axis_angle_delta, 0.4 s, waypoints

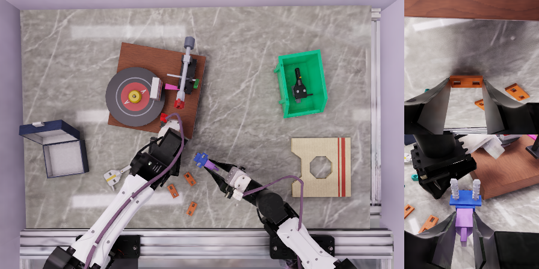R 269 -17 98, 51 85 -12, 86 -51 -2, 20. L 267 119 22, 11 0 -99, -16 -99 -2, 42. Camera 359 1 856, 0 1 -100, 0 -100 -1

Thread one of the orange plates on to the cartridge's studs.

right position: 0.0 0.0 0.0; gripper: 0.0
left position: 0.5 -0.4 2.8; rotation: -0.56 -0.83 0.00 2.0; gripper: 0.0
